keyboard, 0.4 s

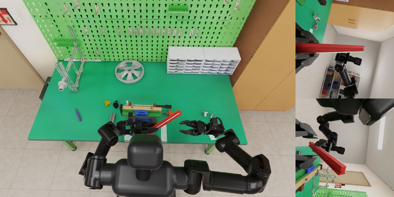R 201 1018 447, -99 -9 5, 6 -7 100, 40. L 48 1068 467, 100 1 5, 5 -22 -97, 25. Camera 1428, 0 84 54, 100 0 0

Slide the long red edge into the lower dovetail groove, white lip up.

R> a3 f35 w6 i9 e5 l7 L> a14 f21 w7 k11 q3 j11 x13
